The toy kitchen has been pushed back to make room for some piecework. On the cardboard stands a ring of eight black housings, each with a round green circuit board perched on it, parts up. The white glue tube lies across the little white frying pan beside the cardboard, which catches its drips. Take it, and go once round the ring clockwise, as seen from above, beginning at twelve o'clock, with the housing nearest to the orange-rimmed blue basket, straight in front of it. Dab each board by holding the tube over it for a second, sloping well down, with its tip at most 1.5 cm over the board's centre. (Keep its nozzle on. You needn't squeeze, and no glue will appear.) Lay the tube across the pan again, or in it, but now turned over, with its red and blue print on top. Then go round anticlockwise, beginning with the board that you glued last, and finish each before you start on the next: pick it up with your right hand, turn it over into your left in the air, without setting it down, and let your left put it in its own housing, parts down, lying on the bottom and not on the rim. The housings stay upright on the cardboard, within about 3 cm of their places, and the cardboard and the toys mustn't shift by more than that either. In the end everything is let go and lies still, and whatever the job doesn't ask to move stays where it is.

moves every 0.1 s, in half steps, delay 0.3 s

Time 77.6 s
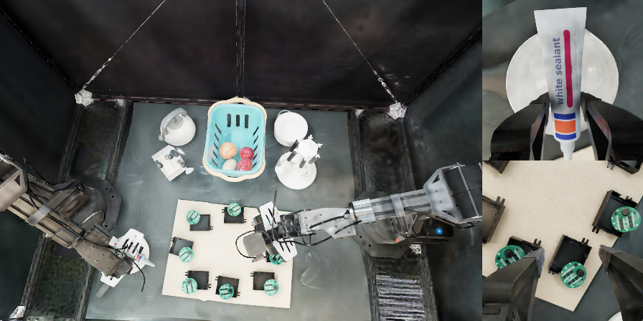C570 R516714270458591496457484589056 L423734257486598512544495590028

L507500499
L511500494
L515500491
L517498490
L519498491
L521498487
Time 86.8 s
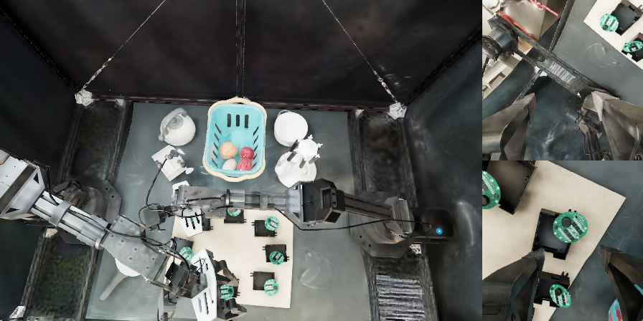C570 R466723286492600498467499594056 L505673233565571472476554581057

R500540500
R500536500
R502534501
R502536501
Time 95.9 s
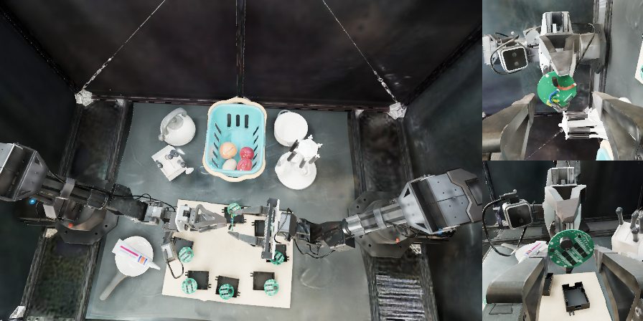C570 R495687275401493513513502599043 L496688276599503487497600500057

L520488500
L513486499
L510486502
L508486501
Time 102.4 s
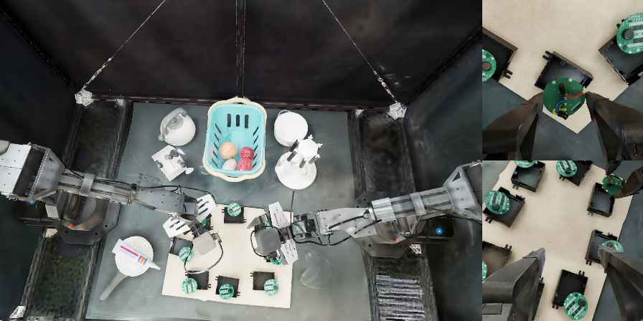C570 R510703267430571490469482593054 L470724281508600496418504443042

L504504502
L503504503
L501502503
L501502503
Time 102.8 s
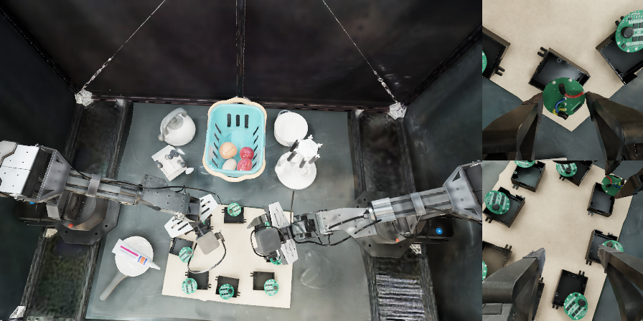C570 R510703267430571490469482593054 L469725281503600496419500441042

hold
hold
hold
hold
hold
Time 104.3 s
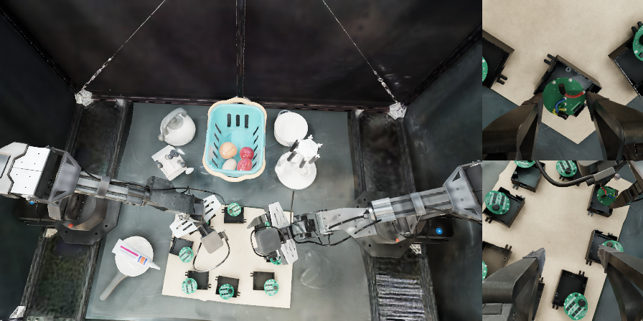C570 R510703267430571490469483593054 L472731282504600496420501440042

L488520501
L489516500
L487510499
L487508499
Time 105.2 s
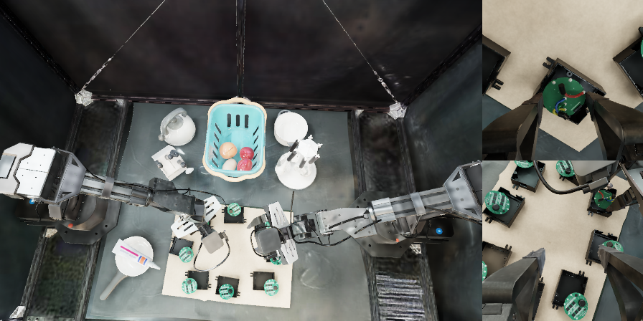C570 R510703267430571490469483593054 L471734282504600496420500440042

hold
hold
hold
L500500500500500500514
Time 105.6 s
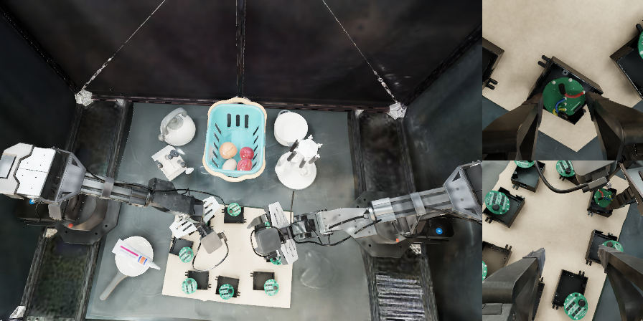C570 R510703267430571490469483593054 L470735282503600496420500440042

L500500500500500500507
hold
hold
hold
hold
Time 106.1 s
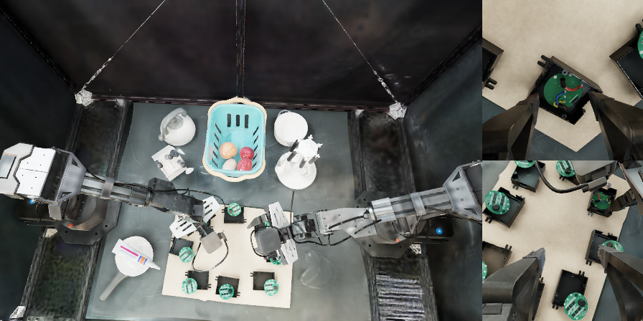C570 R510703267430571490469483593054 L470735282503600496420499440049

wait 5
L500488500
L500478500
L501448503501502494509
L505422504501506487509
L507430503501506487506
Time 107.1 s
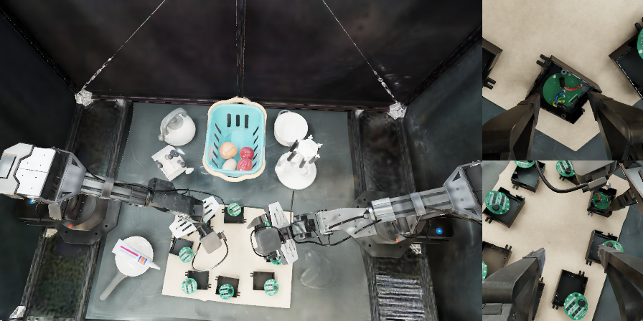C570 R510703267430571490469483593054 L470735282501600496420499440048

L506428507504508482500
L509420510504510476500
L506414511503510473500
R489504500502500495500 L501416512506510472500
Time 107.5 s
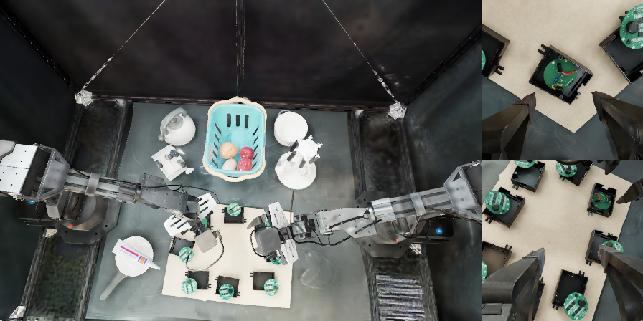C570 R510703267430571490469483593054 L469725283506600496418503442057

R476508496501500492500 L498416514507512470500
R474510495502500490500 L499422513506512472500
R456516491503500484500 L499428513508510473500
R438522487504500477500 L501430513508510473500
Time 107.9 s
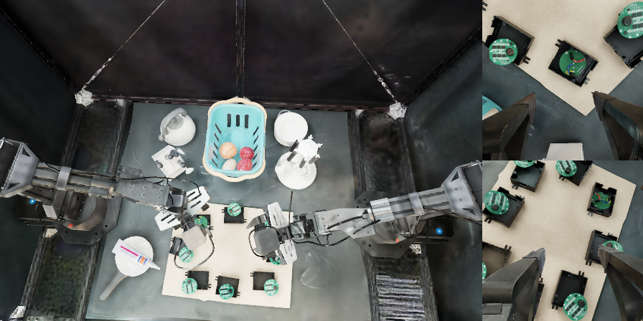C570 R509704267431572490468483593054 L470711285521598498416517448057

R430526484503500473500 L503430512508510473500
R429528483503498473500 L502436510508510473500
R427526483503498473500 L501438512508510473500
R425526482503498473500 L502442510510510474500
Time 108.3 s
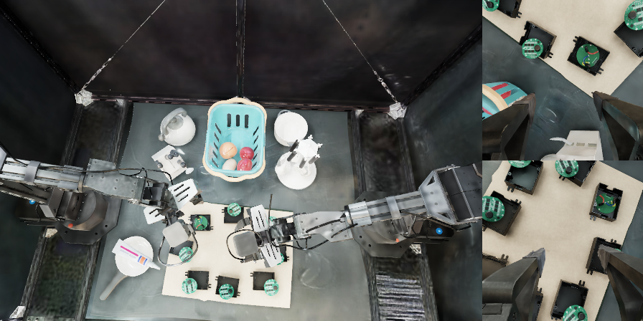C570 R500707265440579492468485593054 L470698288537593501417533455057

R448514488502498481500 L503460508506506481500
R448514488502498481500 L503460508506506481500
R439516486503498479500 L503452508509508475500
R436516487502498477500 L502450510509508475500
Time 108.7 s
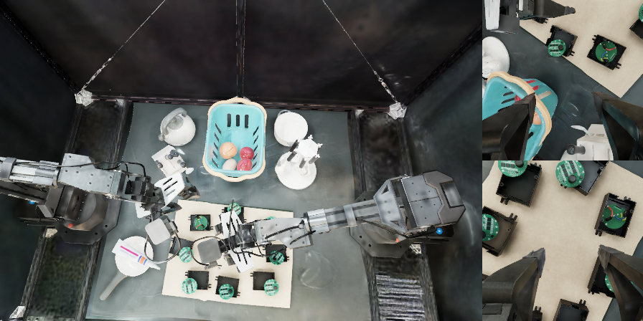C570 R488713263454589493465489593054 L470688289551586502421548462057

R436516487502498477500 L502446510510510472500
R438512487501498478500 L504448511513510471500
R451506491501498483500 L503458508511508474500
R459500493499498487500 L504462506511508474500
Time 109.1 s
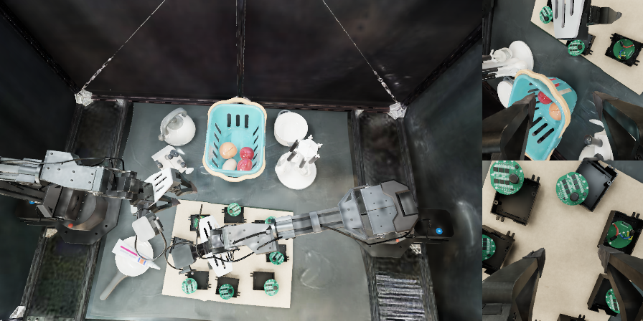C570 R477718260468594494464493593054 L470680291563578504427561469057

R465498495499496488500 L505464504511508474500
R468494499500496491500 L505466504509508475500
R477490503501498494500 L505472504511508476500
R484486506 L505476504510506478500
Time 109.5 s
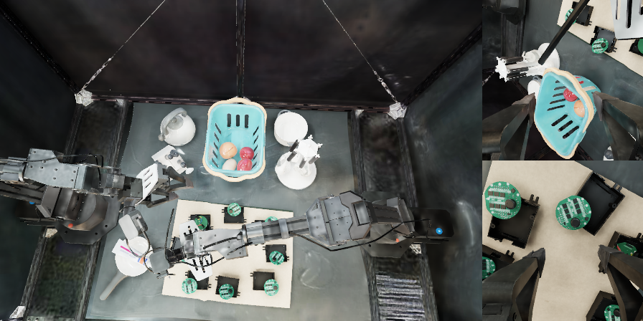C570 R469722258480598494463498593054 L470672293575566505437574478057

R490484507 L505482504509506480500
R490482507500500500500 L505484502508506482500
R492480507 L507484503510506478500
R495480506 L505482502511508474500
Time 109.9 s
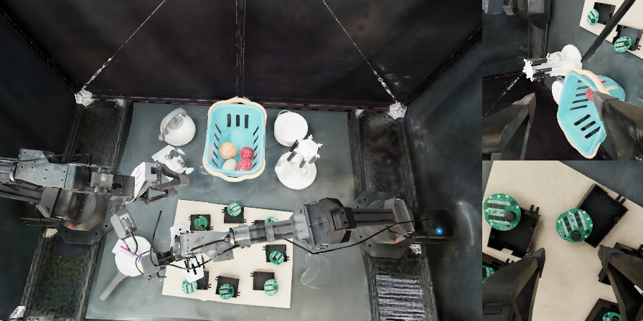C570 R465724257485599494461499592054 L470666293584554505447584487057

R497478507 L505488502511506481500
R497480507 L505492502507504485500
R497478507 L506498501506504487500
R497478507 L504500500503502493500
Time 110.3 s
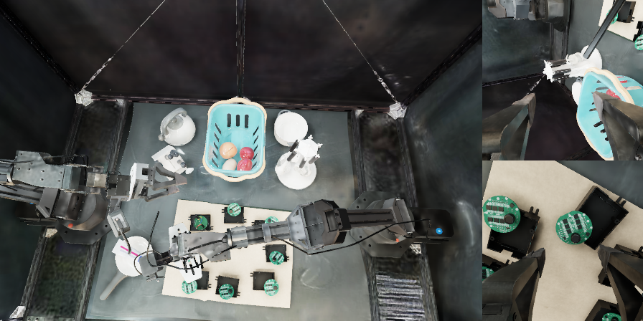C570 R465725257486599494461500592054 L470663294591541504459591495057

R496480505 L504502500
R497480503 L504502500
R497480503 L505502498
R498482504 L505502498
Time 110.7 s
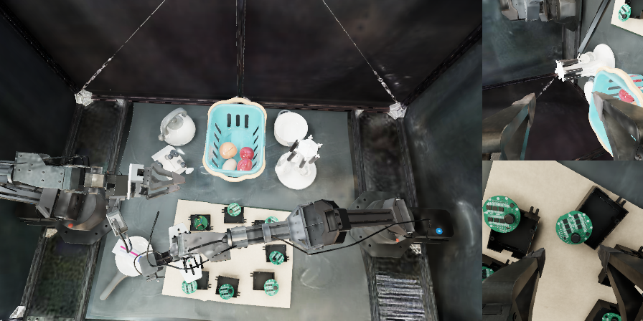C570 R465725257486599494461500592054 L470662294594535504465594500057

R498486504 L507502499
R499492502 L505502498
L504502500
hold
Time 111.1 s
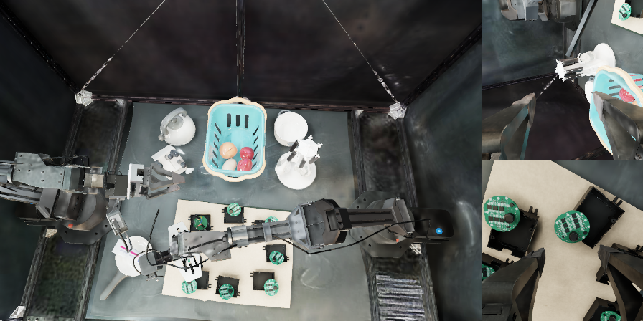C570 R464723257485599494461500592054 L471662294594535504465594500057

hold
hold
hold
hold
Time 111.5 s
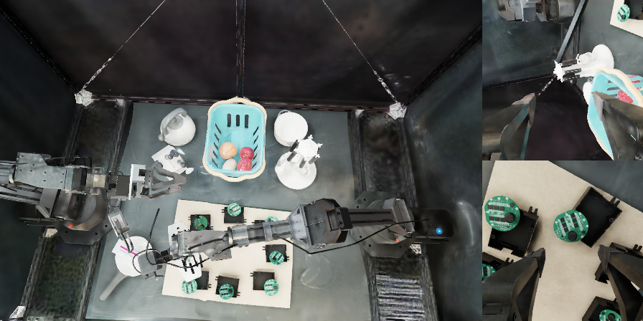C570 R464722257485599494461499592054 L471663294593535504465593499057

R498510499 L500496500
R497520501 L500496500
R494536499 L500496500
R495548498 L500496500
R496556500
R500562500
R502560501
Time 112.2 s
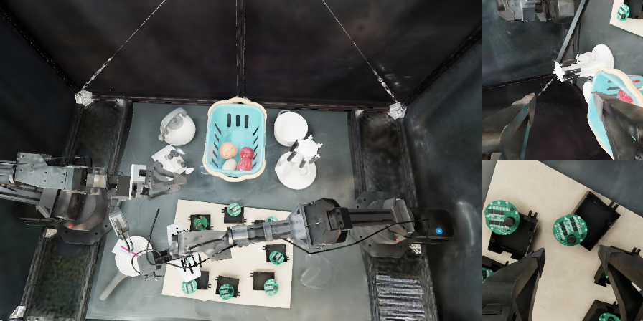C570 R463723257482598494461499592054 L471663294593536504464593500057

R502552501
R504552502
R504550500
R504542500
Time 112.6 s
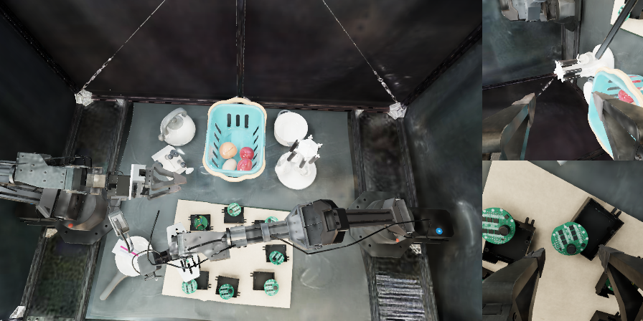C570 R462727257482598494461499592054 L471662294593535504465594499057

R506546501
R505548502
R506544501
R508540501
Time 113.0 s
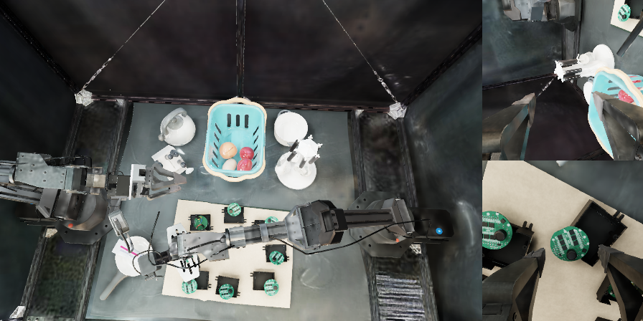C570 R461729257482598494461499592054 L471662294593535504465594499057

R506534501
R508534501
R505524502
R503512499
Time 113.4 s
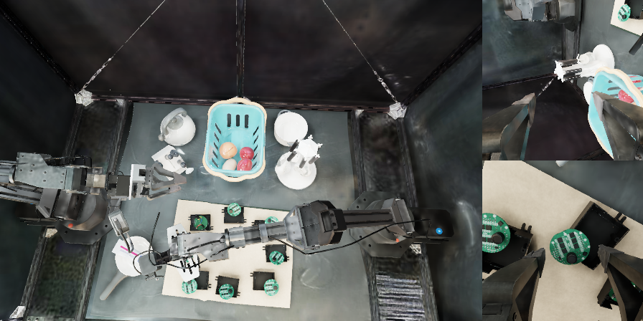C570 R461732257482598494461499592054 L471662294593535504465594499057

R502508501
hold
hold
hold
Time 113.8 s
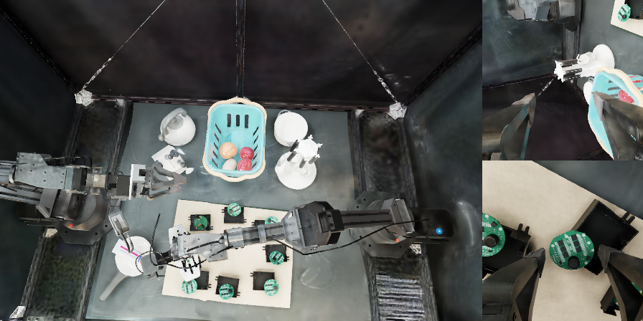C570 R462735257484599494461499592054 L471662294593535504465594499057

R500500500499500502478
R500500500499500502478
R497492501499500502487
R498492499499500502490
